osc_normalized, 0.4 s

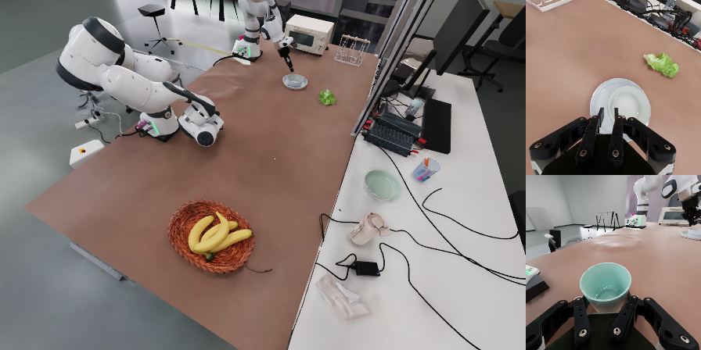R 206 -386 31, -49 73 -47, 83 56 0, 68. L 417 350 86, 51 14 -85, 52 -83 17, 25. Camera 866 -1153 875, -22 55 -80, 90 44 5

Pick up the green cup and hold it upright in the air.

[0.000, 0.000, 0.000, 0.000, 0.000, 0.000, 0.38, -0.002, -0.004, 0.010, 0.000, 0.000, 0.000, 0.46]
